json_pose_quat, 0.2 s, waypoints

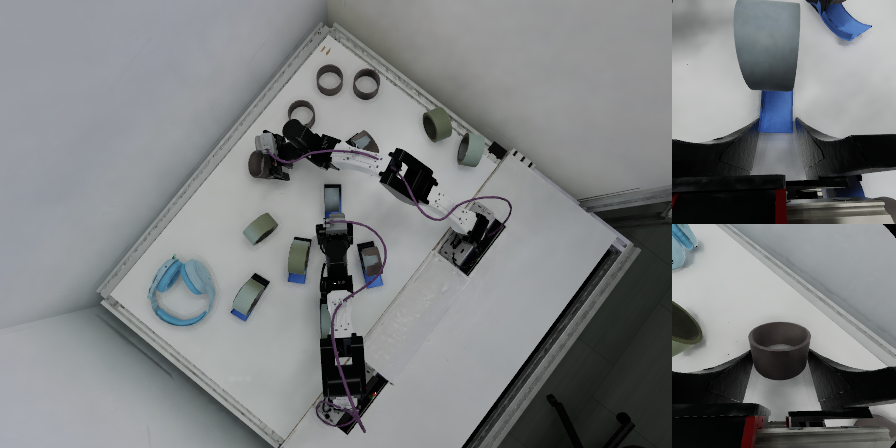R 620 -86 46, 60 70 -39, 75 -66 -6, 83. L 342 -73 24, 58 -64 -49, -74 -68 1, 55. Camera 292 -6 1184, 4 -6 -100, -78 -62 1
{"right": {"position": [0.620, -0.086, 0.046], "rotation": [0.248, -0.766, -0.326, -0.496], "gripper": 0.083}, "left": {"position": [0.342, -0.073, 0.024], "rotation": [0.207, 0.793, -0.344, 0.458], "gripper": 0.055}}

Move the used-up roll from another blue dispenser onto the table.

{"right": {"position": [0.637, -0.082, 0.062], "rotation": [0.242, -0.739, -0.331, -0.535], "gripper": 0.078}, "left": {"position": [0.344, -0.072, 0.025], "rotation": [0.203, 0.795, -0.341, 0.459], "gripper": 0.030}}
